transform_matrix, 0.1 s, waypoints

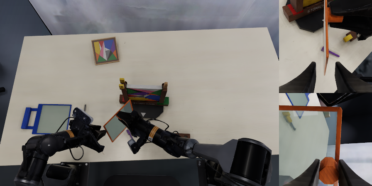R 199 77 187, 52 82 -22, 27 9 96, 22. L 147 152 196, 33 -55 -77, -63 -74 25, 22. Camera 7 6 907, 37 0 -93, -3 -100 -1
right matrix: -0.810 0.268 0.522 0.199 0.560 0.091 0.823 0.077 0.174 0.959 -0.224 0.187; gripper: 0.022
left matrix: 0.705 -0.628 0.330 0.147 -0.400 -0.735 -0.547 0.152 0.586 0.254 -0.770 0.196; gripper: 0.022

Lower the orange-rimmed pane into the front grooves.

right matrix: -0.810 0.266 0.523 0.199 0.562 0.093 0.822 0.077 0.170 0.960 -0.224 0.187; gripper: 0.000
left matrix: 0.710 -0.625 0.325 0.146 -0.400 -0.737 -0.546 0.153 0.580 0.258 -0.773 0.192
